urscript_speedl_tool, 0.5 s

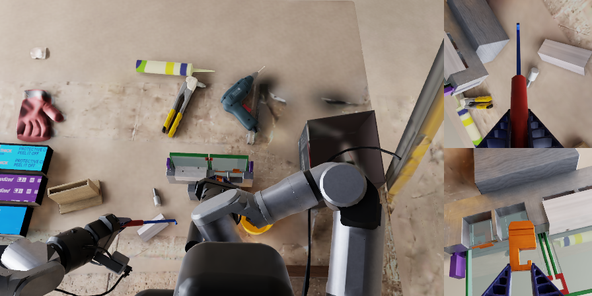R -21 958 343, -1 80 60, -97 -16 19, 20. L -271 992 229, 48 75 46, -53 66 -53, 16. Camera 1173, -1 91 41, 100 1 0

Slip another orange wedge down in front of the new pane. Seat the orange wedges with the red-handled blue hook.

speedl(in_tool([-0.048, 0.005, 0.032, 0.03, -0.37, -0.37]), a=5) # right
rq_move(255) # right
speedl(in_tool([-0.028, -0.122, -0.044, -0.11, 0.13, 1.13]), a=5) # left
rq_move(255) # left
